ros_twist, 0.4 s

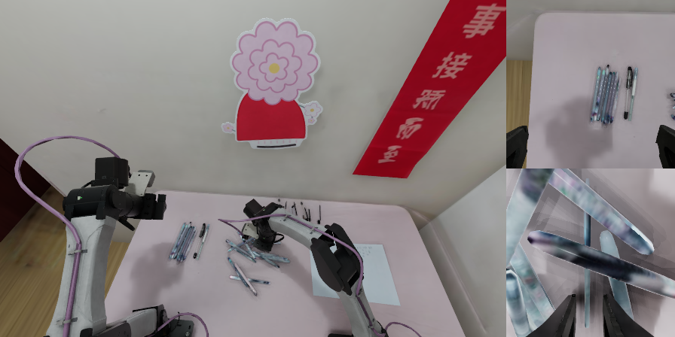R 306 -3 16, -1 -1 -100, 95 -31 -1, 18. L 276 361 312, 48 3 -88, 4 -100 -1, 90. Camera -45 42 896, 65 3 -76, 7 -100 3

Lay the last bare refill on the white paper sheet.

right_twist: {linear: {x: 0.000, y: 0.000, z: -0.001}, angular: {x: 0.00, y: 0.00, z: 0.00}}
right_gripper: {position: 0.019}
left_twist: {linear: {x: 0.000, y: 0.000, z: 0.000}, angular: {x: 0.00, y: 0.00, z: 0.00}}
left_gripper: {position: 0.090}
